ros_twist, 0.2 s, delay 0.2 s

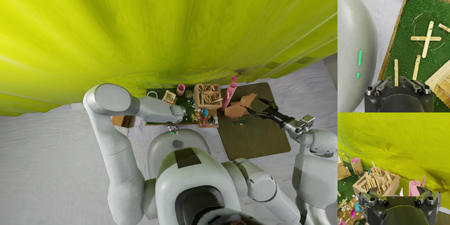R 299 -466 276, 77 29 -57, 37 -93 2, 97. L 300 1 12, 0 0 -100, 98 20 0, 18. Camera 210 53 899, 17 -3 -98, -16 -99 0

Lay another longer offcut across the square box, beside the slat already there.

right_twist: {linear: {x: 0.000, y: 0.000, z: 0.000}, angular: {x: 0.00, y: 0.00, z: 0.00}}
right_gripper: {position: 0.097}
left_twist: {linear: {x: -0.001, y: -0.003, z: -0.004}, angular: {x: -0.01, y: 0.01, z: -0.01}}
left_gripper: {position: 0.004}
